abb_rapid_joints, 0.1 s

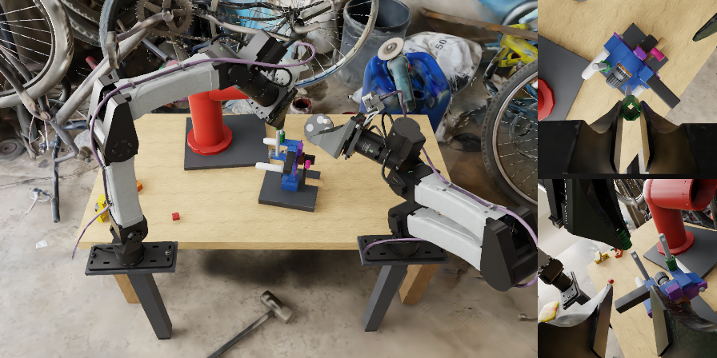R joints 27 28 9 27 -28 29, 186 -129 679, 56 82 12, 77 -47 -43, 41. L joints -58 97 96 -49 1 1, 230 -32 689, 33 -55 -77, -86 -51 0, 18. Camera -578 26 1402, 66 -3 -75, -4 -100 0
T_ROB_R: MoveAbsJ [27.0,28.5,8.8,27.2,-28.2,29.0], vmax, fine, tool0;
T_ROB_R: g_MoveTo 40.7;
T_ROB_L: MoveAbsJ [-57.6,97.3,96.0,-48.9,0.8,1.5], vmax, fine, tool0;
T_ROB_L: g_MoveTo 17.8;

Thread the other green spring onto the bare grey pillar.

T_ROB_R: g_MoveTo 40.6;
T_ROB_L: MoveAbsJ [-57.3,96.9,93.5,-46.3,0.9,1.7], vmax, fine, tool0;
T_ROB_L: g_MoveTo 0.0;
